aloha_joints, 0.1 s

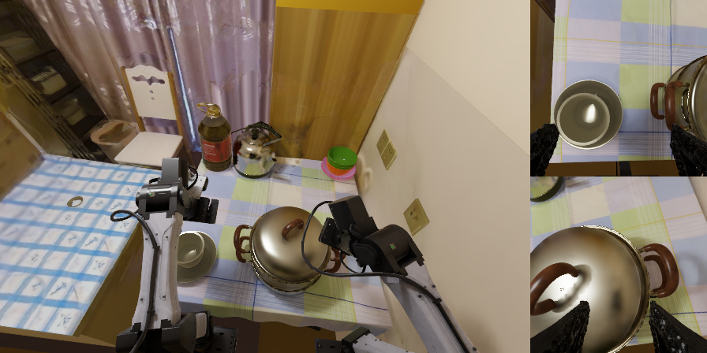R joints 32 68 89 -77 16 44, 245 -129 302, 59 5 -81, -23 -95 -22, 52. L joints 12 76 99 -85 7 11, 271 271 307, 49 -1 -87, -1 -100 1, 94. Camera -99 53 870, 69 4 -72, 9 -100 3
[0.218, 1.325, 1.735, -1.477, 0.125, 0.188, 1.00, 0.559, 1.193, 1.553, -1.346, 0.280, 0.775, 0.55]

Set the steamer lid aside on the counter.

[0.218, 1.325, 1.735, -1.477, 0.125, 0.188, 1.00, 0.767, 1.263, 1.603, -1.382, 0.490, 1.181, 0.54]
